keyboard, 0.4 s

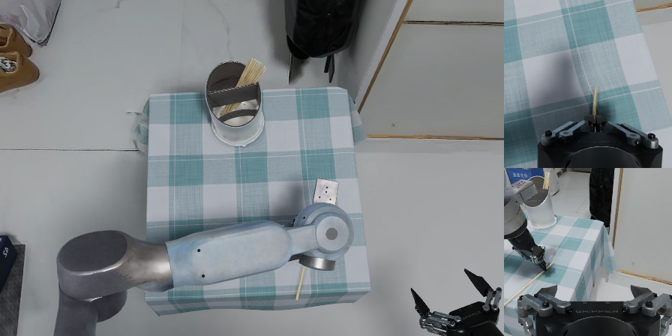R 331 957 142, -27 59 76, 94 1 33, 103. L 131 1119 272, 6 97 25, 98 0 -21, 3. Camera 1129, 0 94 35, 100 0 0

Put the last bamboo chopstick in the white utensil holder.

L> a4 r46 w8 i9 l2 x3
